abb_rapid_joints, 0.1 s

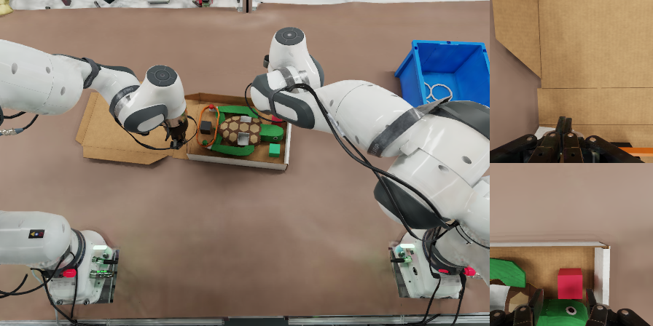R joints -94 -40 132 -107 36 129 28, 456 -89 82, 0 0 -100, -11 -99 0, 50. L joints -1 13 -38 -142 19 147 -137, 360 230 55, 0 1 -100, 99 -11 0, 0. Camera -96 21 1036, 36 0 -93, -1 -100 0
T_ROB_R: MoveAbsJ [-94.1,-39.7,132.5,-106.6,36.5,129.4,28.4], vmax, fine, tool0;
T_ROB_R: g_MoveTo 49.6;
T_ROB_L: MoveAbsJ [-1.0,12.7,-37.6,-141.7,19.1,147.0,-137.3], vmax, fine, tool0;
T_ROB_L: g_MoveTo 0.0;

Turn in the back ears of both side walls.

T_ROB_R: g_MoveTo 49.3;
T_ROB_L: MoveAbsJ [2.6,7.3,-40.0,-140.4,11.3,142.4,-128.5], vmax, fine, tool0;
